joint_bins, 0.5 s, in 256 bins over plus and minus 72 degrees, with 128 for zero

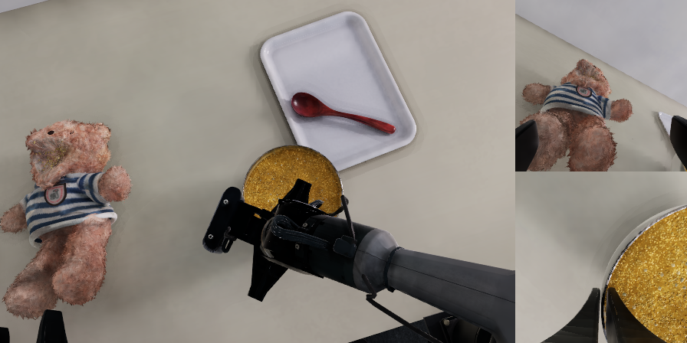R joints 50 99 -57 -4 45 3, 211 -55 77, 9 4 -99, 77 -64 5, 4. L joints 3 -2 1 -35 23 1, 177 260 192, 96 -17 -25, 0 -83 56, 99. Camera 153 -9 798, 22 -7 -97, -27 -96 1

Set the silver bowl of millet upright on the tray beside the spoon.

128 128 128 128 129 129 0 128 128 128 128 128 128 255
